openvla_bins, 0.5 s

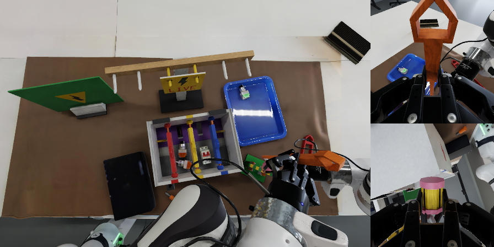R 305 160 618, -94 3 35, -14 88 -45, 30. L 281 93 421, 62 -46 64, 66 74 -11, 20. Camera 866, 2 -15 -99

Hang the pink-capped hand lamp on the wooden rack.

141 142 115 124 132 128 0 128 128 128 128 128 128 1
